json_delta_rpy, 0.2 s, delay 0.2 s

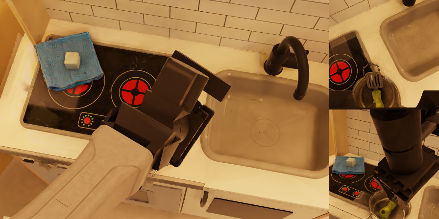R 304 -112 66, 43 -17 -89, -42 -91 -4, 33. Camera 97 -145 780, 35 6 -94, 18 -98 0

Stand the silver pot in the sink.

{"arm": {"position": {"x": -4.9, "y": -3.6, "z": 3.0}, "rotation": {"roll": 1.9, "pitch": 0.6, "yaw": -2.5}, "grip": 0.37}}
